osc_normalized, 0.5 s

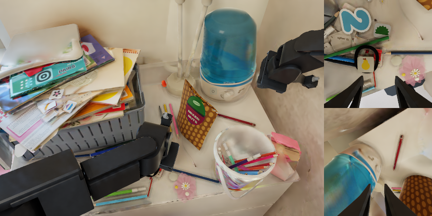R 608 -298 196, 43 1 -91, -81 45 -38, 21. L 469 29 78, 13 -7 -99, -45 -89 0, 51. Camera 114 82 765, 62 -11 -78, -17 -98 0

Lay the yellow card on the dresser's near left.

[0.000, 0.000, 0.000, 0.000, 0.000, 0.000, 0.55, 0.035, 0.078, -0.079, 0.007, 0.027, -0.029, -0.01]
